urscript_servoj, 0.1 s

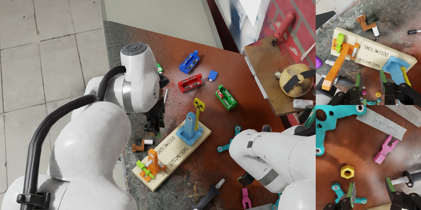R joints -5 -4 -13 -165 39 162 98, 339 -329 58, 13 18 -97, -49 86 10, 63. L joints -15 24 -12 -105 -9 120 -81, 522 -76 156, -22 -14 -97, 86 -49 -13, 38. Camera 2 62 1208, 50 -13 -86, -25 -97 0
servoj([-0.0818, -0.0611, -0.2197, -2.8786, 0.6772, 2.8213, 1.7107]) # right
rq_move(71) # right
servoj([-0.2664, 0.4155, -0.2081, -1.8254, -0.1546, 2.0894, -1.4199]) # left
rq_move(144) # left

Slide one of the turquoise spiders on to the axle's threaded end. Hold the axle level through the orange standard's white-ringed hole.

servoj([-0.1460, -0.0759, -0.2288, -2.9028, 0.5220, 2.8407, 1.8772]) # right
servoj([-0.3177, 0.4351, -0.2022, -1.7911, -0.1549, 2.0811, -1.5722]) # left
